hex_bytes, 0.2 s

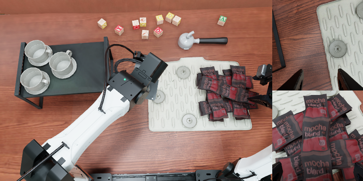R 398 757 286, -59 77 24, 39 1 92, 83. L 0 701 284, 8 89 44, 98 1 -19, 39. Camera 895, -3 94 35, 100 3 0

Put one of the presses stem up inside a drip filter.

8008008008008008002F67708DB8F87B27CD8829F2
